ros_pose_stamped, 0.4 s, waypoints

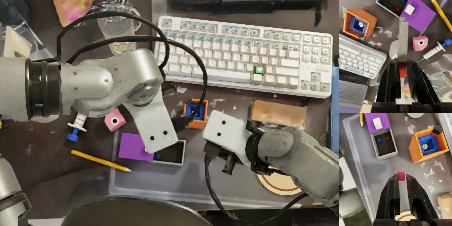R 206 -71 72, 10 51 -85, 97 -25 -4, 13. L 252 67 132, 7 3 -100, -52 86 -1, 12. Camera 100 0 729, 23 3 -97, 14 -99 0
right_pose: {position: {x: 0.2056, y: -0.0713, z: 0.0715}, orientation: {x: -0.764, y: -0.584, z: -0.204, w: 0.180}}
right_gripper: {position: 0.0125}
left_pose: {position: {x: 0.2520, y: 0.0671, z: 0.1317}, orientation: {x: -0.268, y: 0.963, z: 0.007, w: 0.038}}
left_gripper: {position: 0.0118}

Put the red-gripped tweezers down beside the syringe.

right_pose: {position: {x: 0.1888, y: -0.0232, z: 0.0615}, orientation: {x: -0.712, y: -0.654, z: -0.183, w: 0.177}}
right_gripper: {position: 0.0000}
left_pose: {position: {x: 0.2353, y: 0.1152, z: 0.1317}, orientation: {x: -0.263, y: 0.964, z: 0.001, w: 0.030}}
left_gripper: {position: 0.0000}
